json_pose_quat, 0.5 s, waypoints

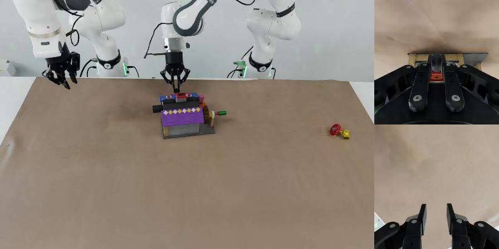R 441 -414 252, 0 -1 -100, 86 -51 1, 32. L 297 -46 82, 56 7 -82, -13 99 0, 17. Camera 1073 -34 853, -60 3 -80, 2 100 3
{"right": {"position": [0.441, -0.414, 0.252], "rotation": [0.004, 0.870, 0.493, -0.001], "gripper": 0.032}, "left": {"position": [0.297, -0.046, 0.082], "rotation": [0.297, -0.061, 0.953, 0.018], "gripper": 0.017}}

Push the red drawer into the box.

{"right": {"gripper": 0.031}, "left": {"position": [0.297, -0.046, 0.081], "rotation": [0.296, -0.061, 0.953, 0.020], "gripper": 0.000}}
